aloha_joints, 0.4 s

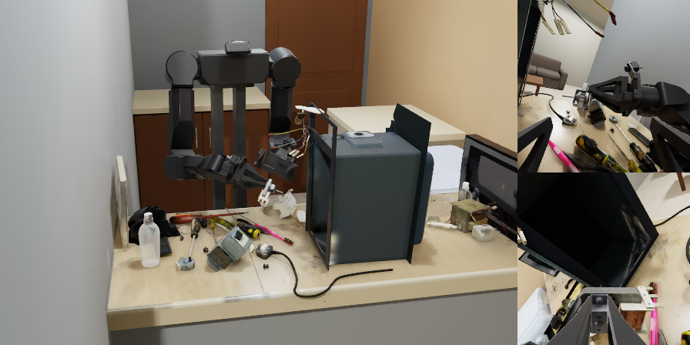R joints -21 4 13 -87 -56 10 48, 518 -10 182, 58 79 -21, 52 -55 -65, 15. L joints -11 -2 -11 106 22 -19 3, 381 56 183, 85 -45 26, -52 -79 34, 99. Camera 2112 -418 816, -91 22 -34, 24 97 0
[-0.185, -0.027, -0.193, 1.844, 0.388, -0.335, 0.056, 0.99, -0.362, 0.063, 0.234, -1.512, -0.985, 0.181, 0.833, 0.15]

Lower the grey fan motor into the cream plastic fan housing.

[-0.180, -0.007, -0.194, 1.810, 0.791, -0.354, -0.066, 0.99, -0.276, 0.058, 0.199, -1.599, -1.140, 0.253, 0.841, 0.00]
